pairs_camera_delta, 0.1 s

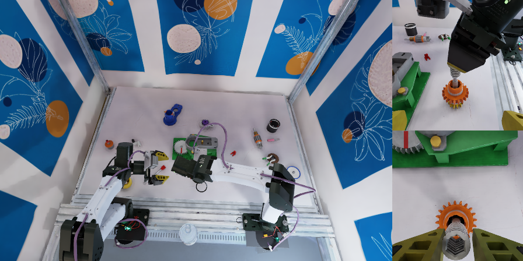R 11 169 908, 0 5 100, 100 4 0, 21. L -128 159 866, 96 6 27, 10 84 -53, 77. Camera 991, 3 -55 -84

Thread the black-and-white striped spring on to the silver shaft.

R: position x=+1 y=+0 z=+3 rotation rx=-0.1 ry=+0.1 rz=-0.2 grip=-12 | L: position x=+0 y=+0 z=+0 rotation rx=+0.0 ry=+0.1 rz=+0.0 grip=+1
